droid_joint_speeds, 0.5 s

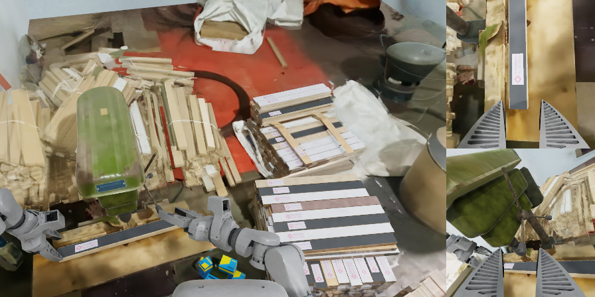R joints -56 -4 -16 -115 32 -51 15, 505 150 478, 53 79 -31, 56 -60 -57, 63. L joints 32 74 33 -76 -1 9 -63, 467 531 325, 18 -11 -98, -94 -32 -14, 66. Camera -95 23 1355, 71 -3 -70, -1 -100 3

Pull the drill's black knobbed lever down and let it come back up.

[0.01, 0.02, 0.02, -0.08, 0.03, -0.10, -0.05, 0.41, 0.00, 0.00, 0.00, 0.00, 0.00, 0.00, 0.00, 0.44]
